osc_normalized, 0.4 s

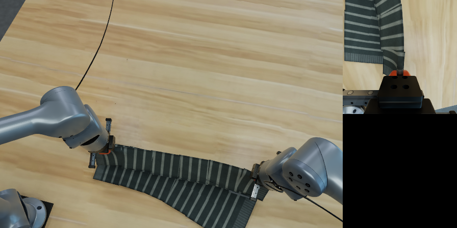R 212 -198 169, 16 -2 -99, 97 -15 17, 12. L 215 213 138, 10 1 -99, 98 17 10, 12. Camera 28 -7 918, 38 8 -92, 20 -98 0

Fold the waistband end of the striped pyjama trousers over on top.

[0.046, -0.002, 0.017, 0.002, -0.016, 0.018, 1.00, 0.043, 0.000, 0.012, 0.000, -0.002, -0.013, 1.00]
